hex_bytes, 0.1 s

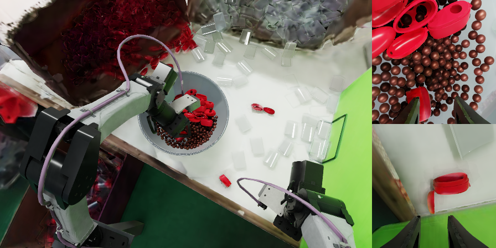R 283 694 -16, 28 95 -11, 59 -9 80, 25. L -12 700 233, 50 84 -19, 57 -49 -66, 32. Camera 752, -1 94 34, 100 1 0

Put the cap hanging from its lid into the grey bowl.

8037FC7FD7FE7FE7F7B4C800800800800800800A51
